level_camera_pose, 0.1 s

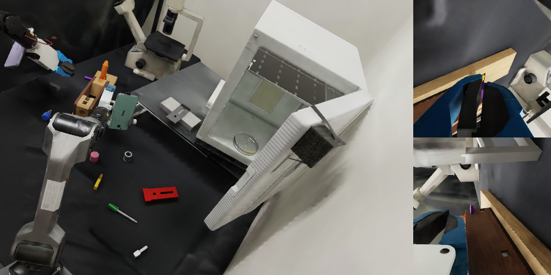R -118 753 934, 2 27 96, -4 96 -27, 0. L -281 775 993, 45 73 51, -5 -55 83, 0. Camera 867, 26 66 71, 93 -37 0
R471688483502527596496596473000 L430694498545573551495445583000

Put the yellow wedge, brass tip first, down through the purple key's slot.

R472688483503526597495596474000
